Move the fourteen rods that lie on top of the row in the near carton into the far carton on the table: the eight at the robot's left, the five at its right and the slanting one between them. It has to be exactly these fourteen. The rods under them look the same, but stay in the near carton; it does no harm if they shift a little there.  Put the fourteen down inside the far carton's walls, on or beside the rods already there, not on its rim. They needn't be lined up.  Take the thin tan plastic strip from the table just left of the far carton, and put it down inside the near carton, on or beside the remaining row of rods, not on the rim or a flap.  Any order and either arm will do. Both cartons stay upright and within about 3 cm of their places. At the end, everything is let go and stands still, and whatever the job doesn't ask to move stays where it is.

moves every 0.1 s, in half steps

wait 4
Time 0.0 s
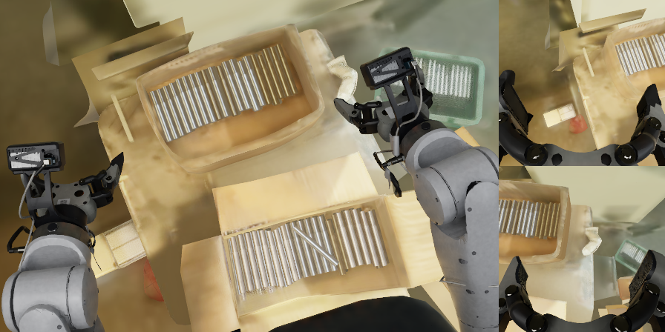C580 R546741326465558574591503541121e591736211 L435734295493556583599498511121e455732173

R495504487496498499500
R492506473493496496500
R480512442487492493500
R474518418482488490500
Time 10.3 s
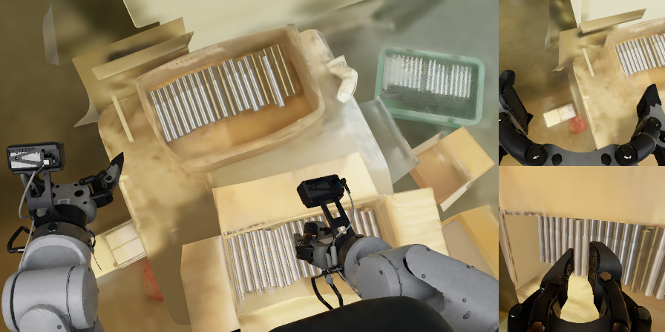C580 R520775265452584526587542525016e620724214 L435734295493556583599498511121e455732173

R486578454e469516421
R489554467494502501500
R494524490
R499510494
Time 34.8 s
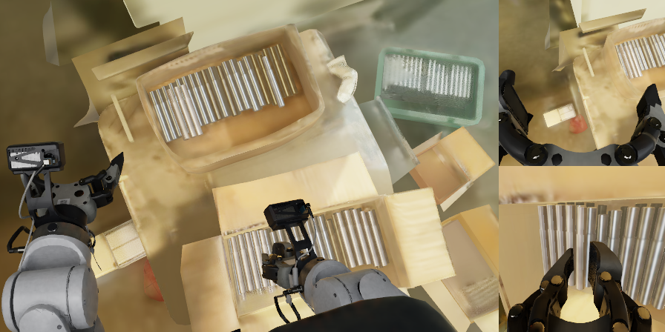C580 R507787258453584527588543521016e598731192 L435734295493556583599498511121e455732173

R500502498498498498484
R500502498498498498484
R500502502500500500491
R502502500500500500490
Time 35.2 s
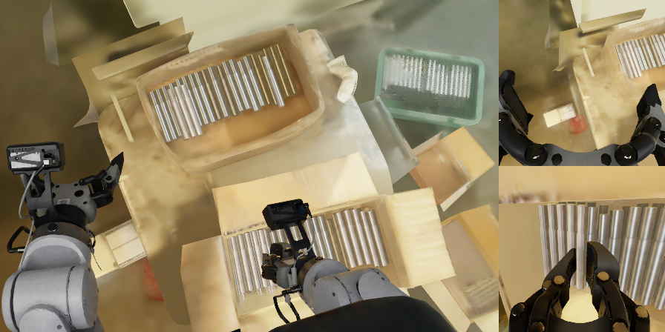C580 R507787258453584526588543522011e597731192 L435734295493556583599498511121e455732173

R502502500500500500490
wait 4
R506482499502502498490
R513464499
R519420498504500499490
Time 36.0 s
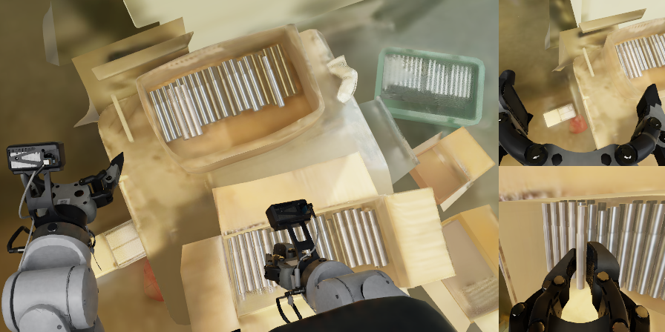C580 R509782257454585527589541521011e598731193 L435734295493556583599498511121e455732173

R529388498507502497490
R502392537509498498490e479514530
R473416574507496497490e437534568
R445448613507498497490
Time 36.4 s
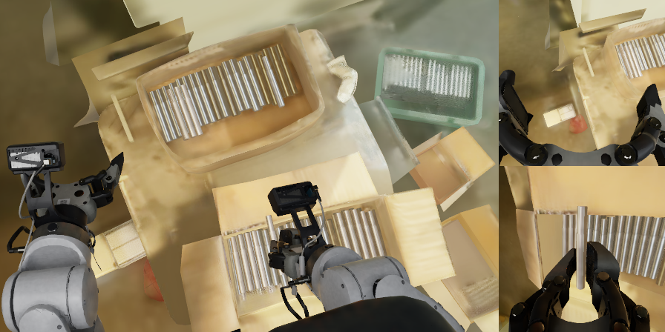C580 R509765266457586528590537524011e594734201 L435734295493556583599498511121e455732173

R430476626505494497490
R427490631503492497490
R427490631503494497490
R427490629503494495490
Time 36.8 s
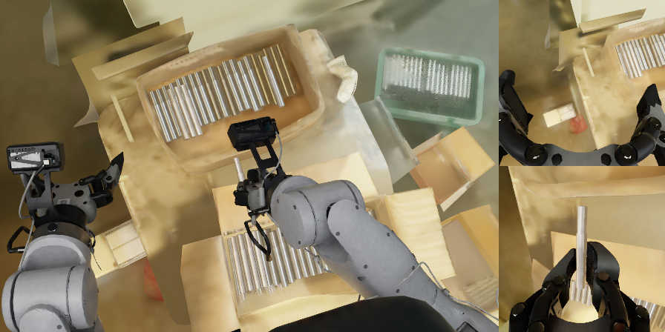C580 R495764290459587527590533529011e576736225 L435734295493556583599498511121e455732173

R424490626503494495490
R424490626503494495490
R424490624503492497490
R433518614501494496490
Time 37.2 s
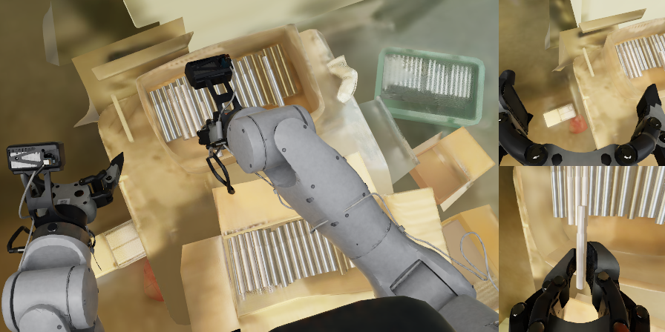C580 R481765315461588526589529535011e560727244 L435734295493556583599498511121e455732173

R441544603499496496490e436428582
R464570559497496495490e459450552
R487578530
R494564507
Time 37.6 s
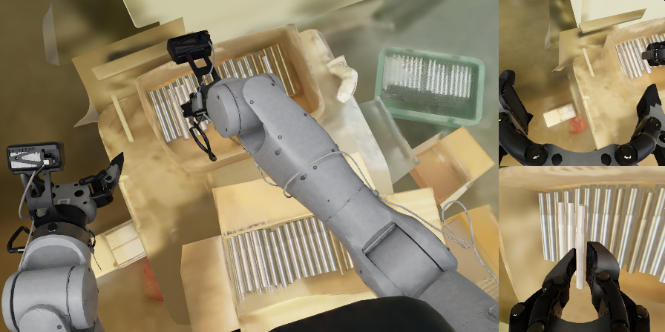C580 R475779326462589525589528536011e552719253 L435734295493556583599498511121e455732173

R498542502
R495514503
R496502499
R496496501
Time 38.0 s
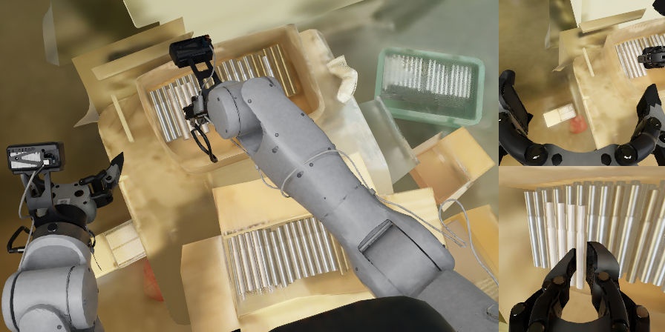C580 R475783327463589524589527536011e551718254 L435734295493556583599498511121e455732173

R496494501
R496494501
R496494501
R496494501
R496496501
R496496499
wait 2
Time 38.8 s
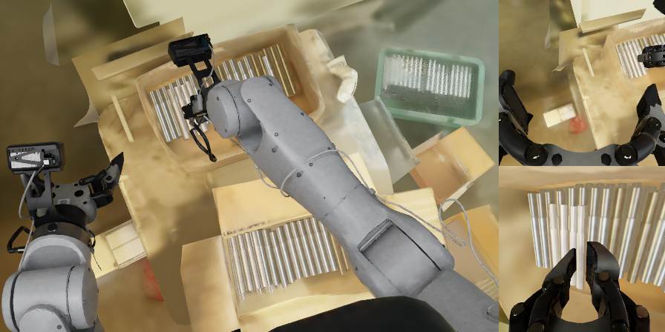C580 R475783327462589525589528536011e551718254 L435734295493556583599498511121e455732173

hold
hold
R498500500498500500514
R500500500498500500506
hold
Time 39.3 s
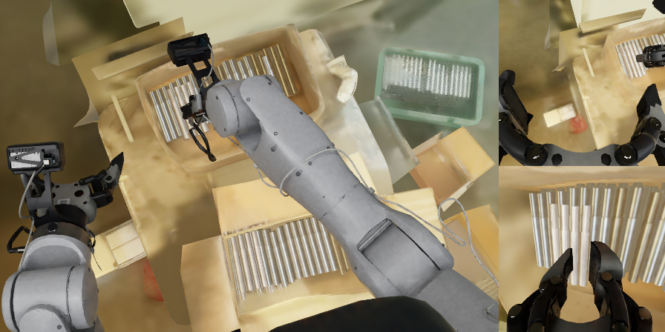C580 R475782327462589524589528536018e551717254 L435734295493556583599498511121e455732173

hold
hold
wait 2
R501482494
R502460490
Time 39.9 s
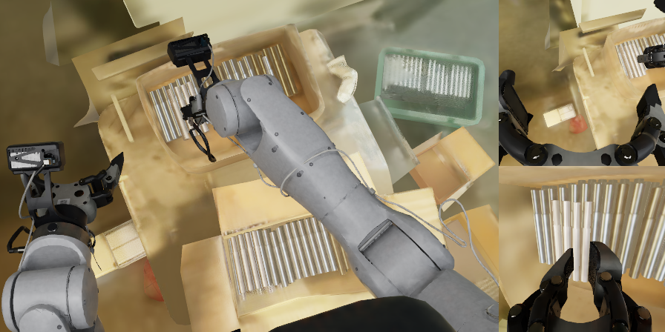C580 R475780325462590523589528536017e552719253 L435734295493556583599498511121e455732173

R513428472
R526412451502502502500
R543436422501504506500
R558470400501506506500
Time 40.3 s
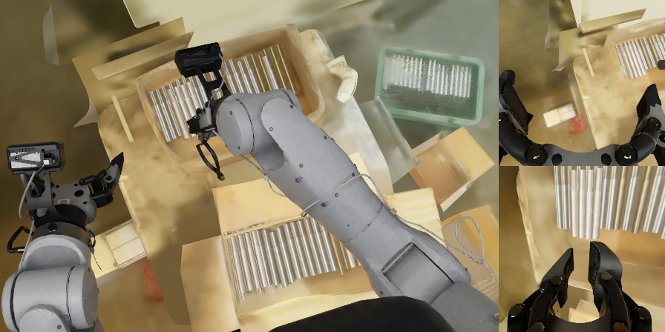C580 R480765313460589524589531533017e561726246 L435734295493556583599498511121e455732173

R569498387499508506500e599556426
R568506382498506508500e602546423
R572510383499506506500
R570510383497506505500
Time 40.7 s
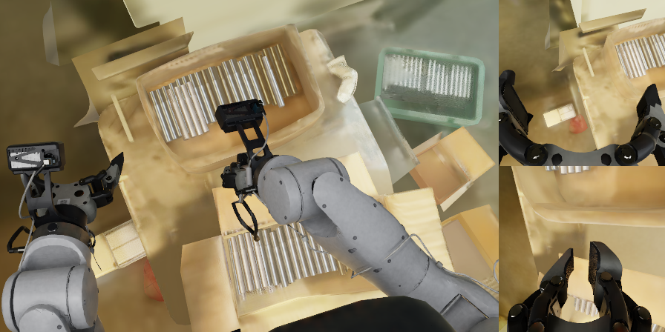C580 R494765291457587525589536528017e579735230 L435734295493556583599498511121e455732173

R569508380496506507500
R569508380498508508500
R560528382497506505500
R552546383495506505500
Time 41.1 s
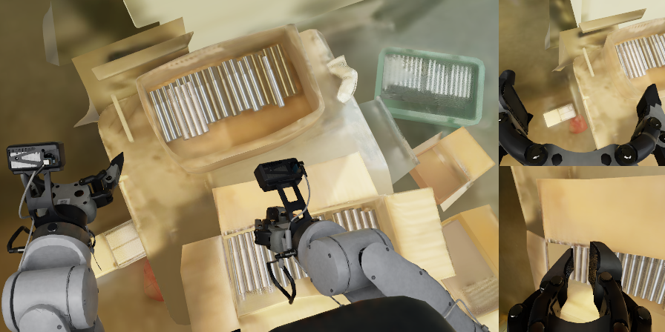C580 R505768269453584527588542523017e594735208 L435734295493556583599498511121e455732173

R524572405495504503500e525474374
R500590430e494478402
R490576455
R490552471
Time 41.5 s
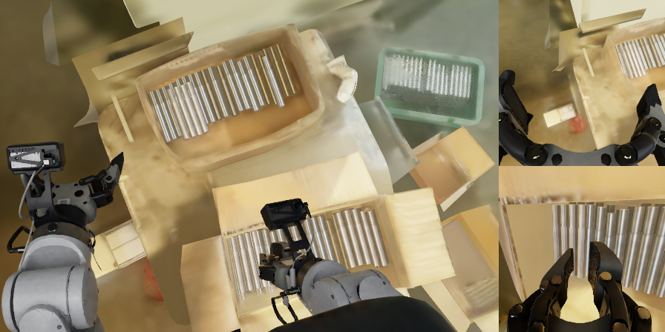C580 R506782258453584527588542521017e596731192 L435734295493556583599498511121e455732173

R492522490
R497508493
hold
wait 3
R495506503
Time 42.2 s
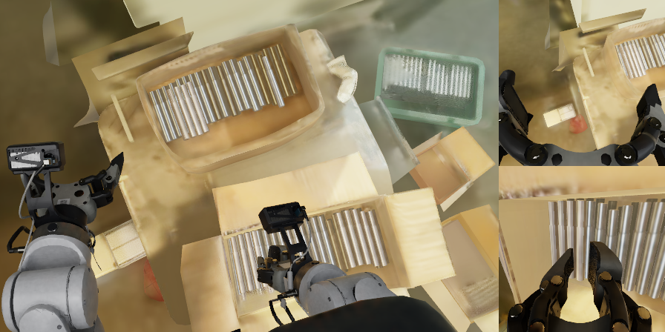C580 R505785257453584526588543521017e595731191 L435734295493556583599498511121e455732173

R490512506
R490512506
R493510505
R495506503
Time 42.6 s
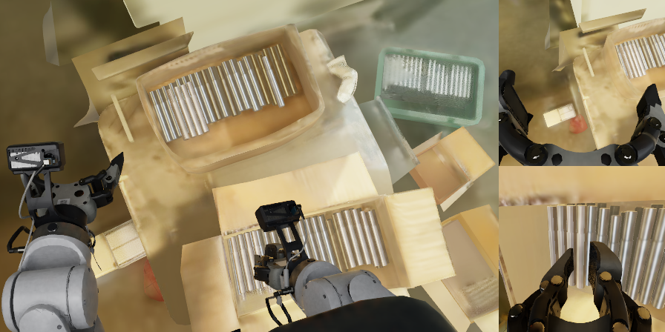C580 R504786257453584526588543521017e594732191 L435734295493556583599498511121e455732173

R498504502
R500504500500500500484
R500504498500500500484
R500502498500500500491
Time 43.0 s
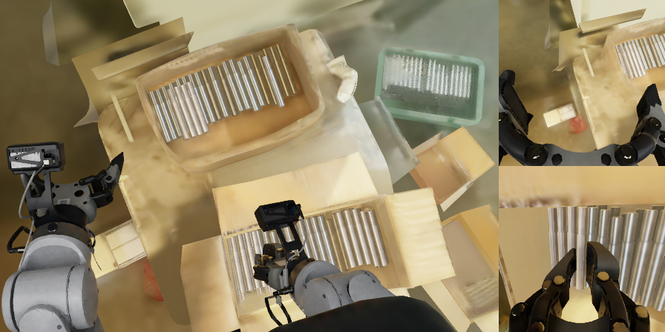C580 R504787258453584526588543521011e594732191 L435734295493556583599498511121e455732173

R500502498500500500491
R500502498500500500491
hold
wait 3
R504484499
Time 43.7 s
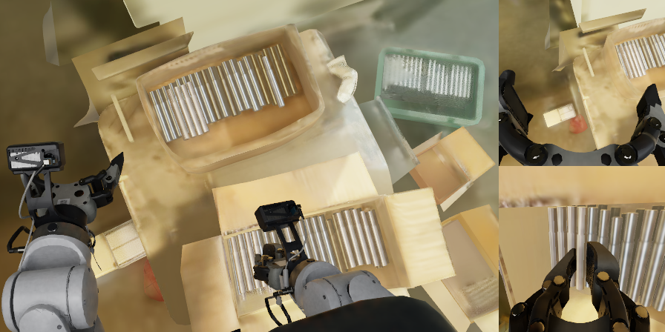C580 R504786257453584526588543521011e594732191 L435734295493556583599498511121e455732173

R511464498500500498491
R522420503505500497491
R529390500507502497490
R507394541509500498491e481514530
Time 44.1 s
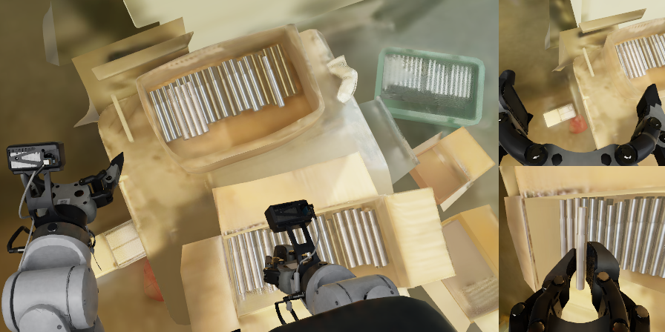C580 R508772257456585527589539522011e596732194 L435734295493556583599498511121e455732173

R483412576507496497491e442530565
R457444615507496497491
R443474633507494497491
R440492636505494495491
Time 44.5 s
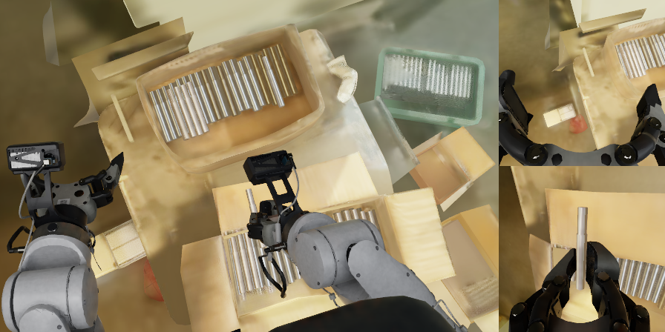C580 R501764277457586527589536527011e582736212 L435734295493556583599498511121e455732173

R438490636505494495491
R439488634503494495491
R439488634503494495491
R439490634503494495491
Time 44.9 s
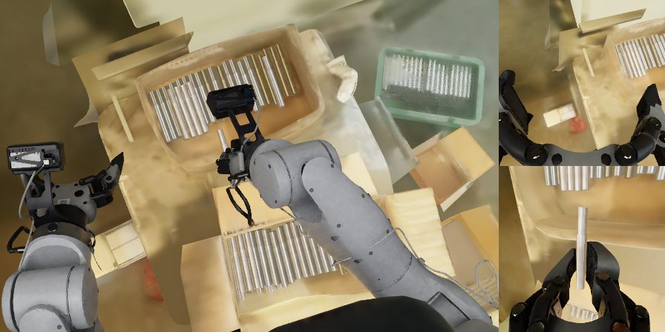C580 R489764303460588526589531532011e567732234 L435734295493556583599498511121e455732173

R437492631503494495491
R444518618501496496491
R451544606501496496491e448434583
R473570564e469454552
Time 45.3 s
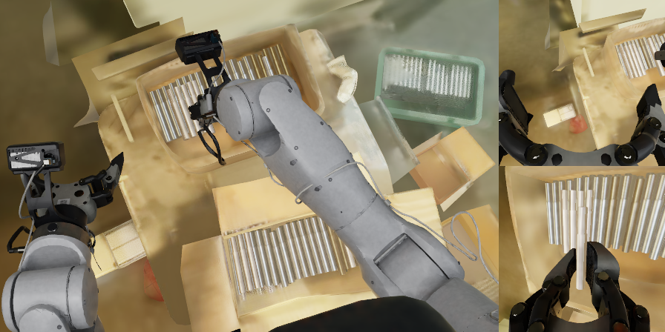C580 R478771325461589525589529536011e555722251 L435734295493556583599498511121e455732173

R493578531499500496491
R496562507
R497540503
R495512505
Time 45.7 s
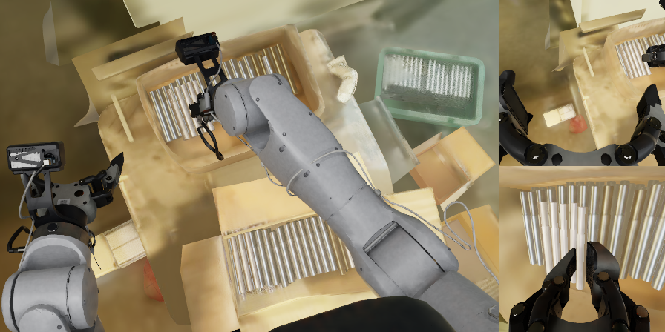C580 R478783327463589524589528536011e553719253 L435734295493556583599498511121e455732173

hold
R496494501
R496494501
R496494501
R496494501
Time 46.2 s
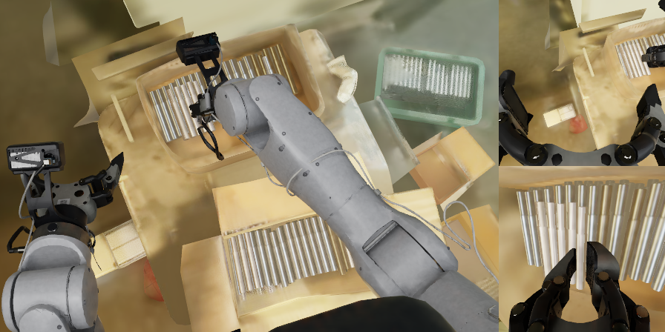C580 R478783327463590524589528535011e553719253 L435734295493556583599498511121e455732173

R496494501
R498496502
hold
hold
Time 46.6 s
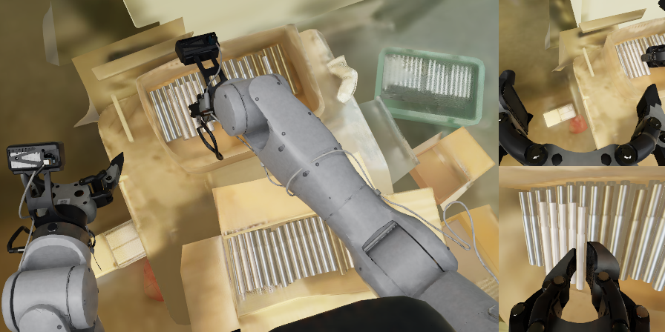C580 R478783327462589524589528536011e553719253 L435734295493556583599498511121e455732173

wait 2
R500498502500498500514
R500498502500498500506
hold
R502504498
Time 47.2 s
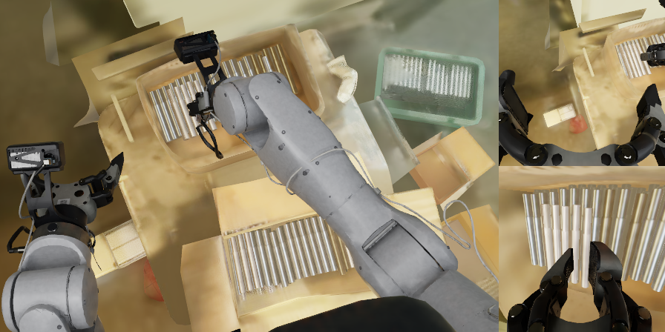C580 R477782328462589524589528536017e553719254 L435734295493556583599498511121e455732173

R502504498
R502504498
hold
R503482495
R505462489
R513430472502502500500
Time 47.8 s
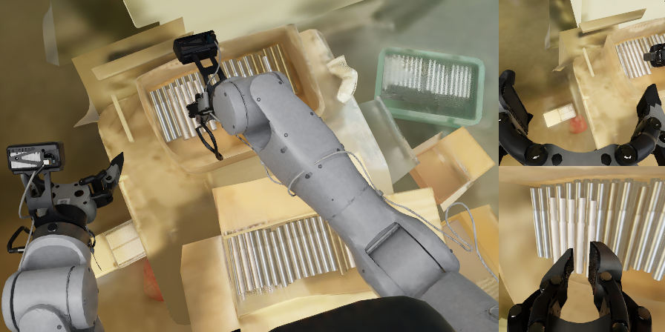C580 R478777325462590523589528536017e555721252 L435734295493556583599498511121e455732173

R523412452502504502500
R537436420501504506500
R550470399501506506500
R558498382499508506500e591554426
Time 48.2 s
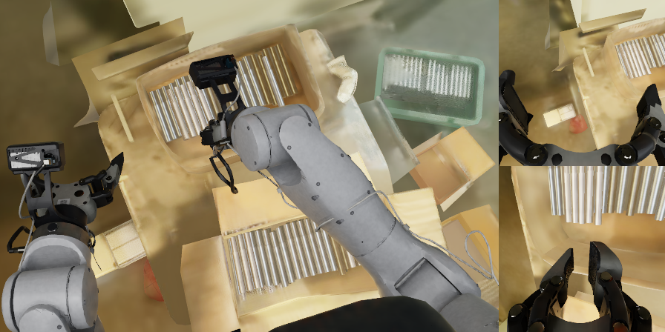C580 R485765308459588525589532532017e565730241 L435734295493556583599498511121e455732173

R556504380498506508500e594544423
R560510380497504505500
R560510380497508505500
R559508378497508505500
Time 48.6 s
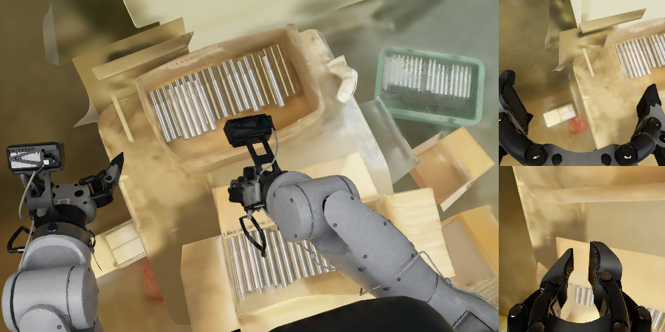C580 R496765285456586525589538526017e582736224 L435734295493556583599498511121e455732173

R557508376496506507500
R549528378498506508500
R540548378497506505500e552476352
R517576401494502501500e520474375
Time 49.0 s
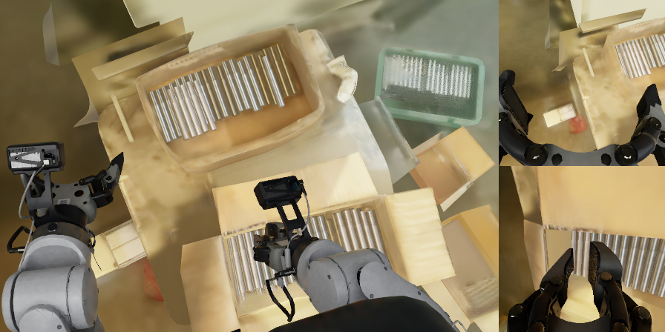C580 R504771263453584528588542523017e594734200 L435734295493556583599498511121e455732173

R495588431494502501500
R489574458
R492550473
R494522488
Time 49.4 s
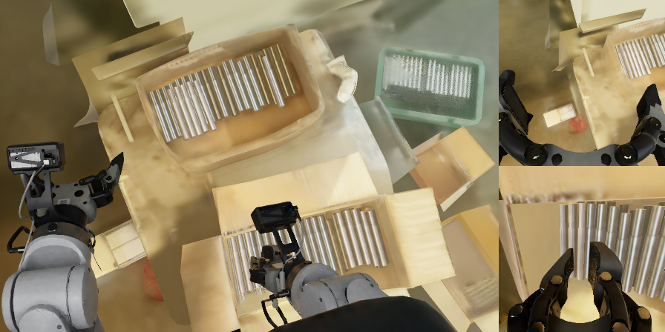C580 R502784256453584526588543521017e593732191 L435734295493556583599498511121e455732173

R497508493
hold
hold
R495508503
R492514506
